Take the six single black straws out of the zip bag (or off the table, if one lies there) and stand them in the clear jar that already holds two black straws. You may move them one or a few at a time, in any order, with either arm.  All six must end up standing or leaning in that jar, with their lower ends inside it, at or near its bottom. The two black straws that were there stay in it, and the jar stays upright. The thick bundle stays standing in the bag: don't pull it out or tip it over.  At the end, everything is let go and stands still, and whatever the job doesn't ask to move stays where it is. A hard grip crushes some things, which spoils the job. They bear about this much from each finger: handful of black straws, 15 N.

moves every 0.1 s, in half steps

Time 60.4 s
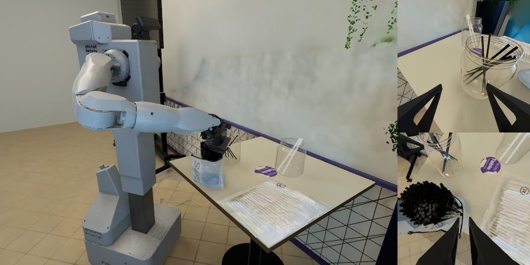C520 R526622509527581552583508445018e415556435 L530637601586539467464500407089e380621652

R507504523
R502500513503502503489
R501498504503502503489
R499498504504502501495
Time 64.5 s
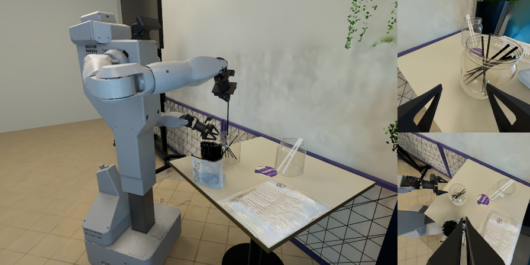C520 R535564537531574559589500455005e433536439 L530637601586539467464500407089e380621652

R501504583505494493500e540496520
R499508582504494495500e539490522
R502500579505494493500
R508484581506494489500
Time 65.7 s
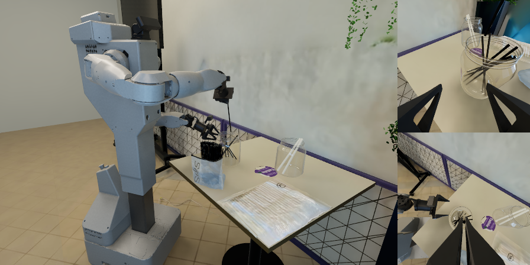C520 R540578574535566566591492460005e453542453 L530637601586539467464500407089e380621652

R515574512
R517570512
R512572515
R510578514
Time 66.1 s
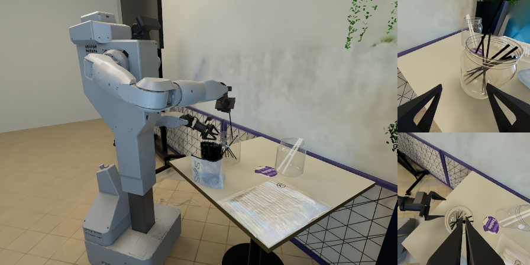C520 R543591576536566566591491460005e455549456 L530637601586539467464500407089e380621652

R511578512e500566523
R513576513e498572525
R508584513
R506586515
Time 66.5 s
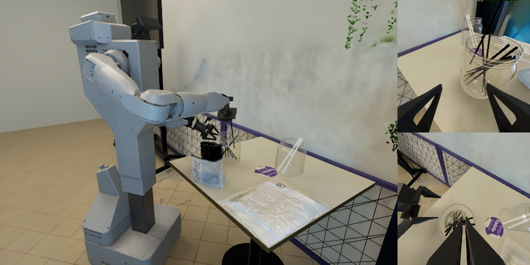C520 R546606578536566566591491459005e455560461 L530637601586539467464500407089e380621652

R506576515
R510564514e497556527
R507542509e493550521
R500530506
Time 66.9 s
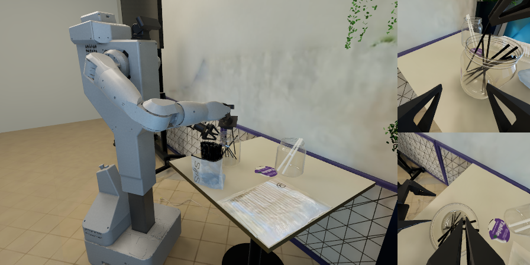C520 R548617580536566566591491459005e455568465 L530637601586539467464500407089e380621652

R494528504
R501512503499498497511
R504508501499498497511
R498488499498498499507
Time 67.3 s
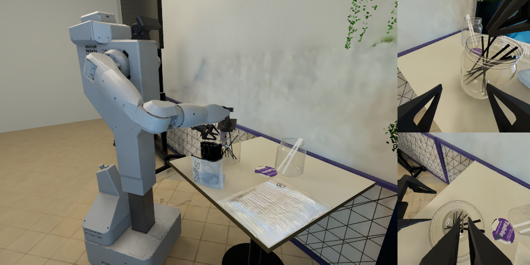C520 R547620580535566566591492460015e454569465 L530637601586539467464500407089e380621652

R495468496e491504495
R494456492e491500490
R494454492
R493484489
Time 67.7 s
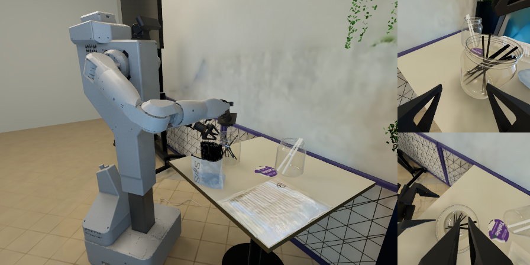C520 R547611580536566567591491460015e454568464 L530637601586539467464500407089e380621652

R496496494
hold
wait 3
R489500471497502501500
R482502441497504503500
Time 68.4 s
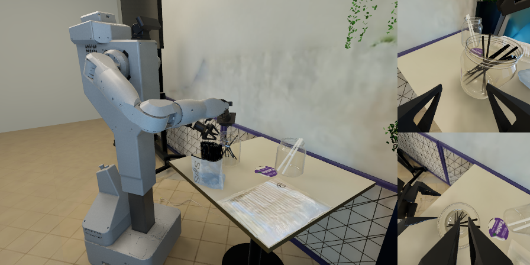C520 R544611578535566566592491461015e452568462 L530637601586539467464500407089e380621652

R479504419496506505500
R484504412494508506500
R482502418494508506500
R487496451
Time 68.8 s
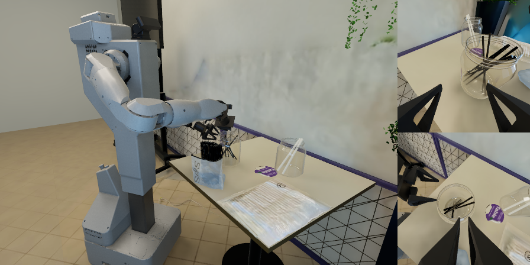C520 R541612562536570561590492457015e444564453 L530637601586539467464500407089e380621652

R485498452499504504500
R482500443498504506500
R475500432497506508500
R488500443498506506500
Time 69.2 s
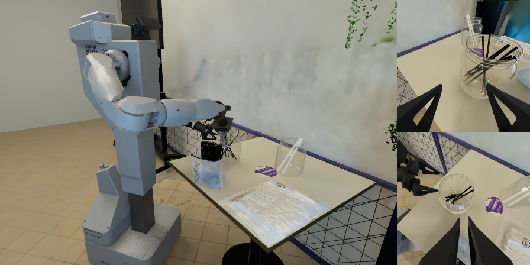C520 R537612552535572559589494455015e438562448 L530637601586539467464500407089e380621652

R488500443499506504500
R483500439498506506500
R476502430495506507500
R487502447497504503500
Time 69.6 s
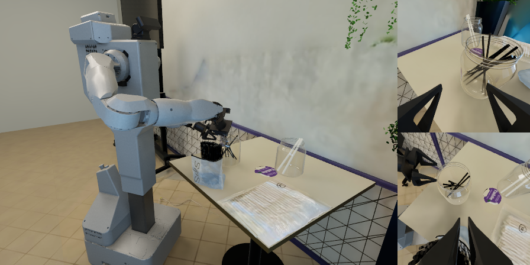C520 R534612541535575556588496452015e431559443 L530637601586539467464500407089e380621652

R487500447497504503500
R483500439496506505500
R478498429496506505500
R488500443497506503500
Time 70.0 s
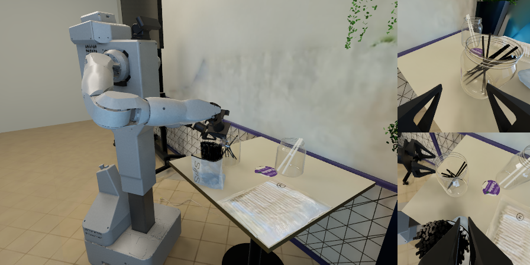C520 R530612530534577554586498449015e424556439 L530637601586539467464500407089e380621652

R488504443497506503500
R484506444496504505500
R484506444497504503500
R490504444496504501500
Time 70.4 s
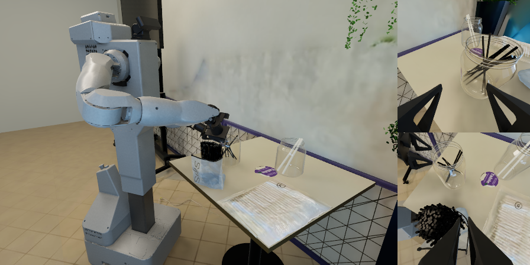C520 R527613520533579552585500447015e418554436 L530637601586539467464500407089e380621652

R494504462
R497504473497502501500
R498506476
R495506477
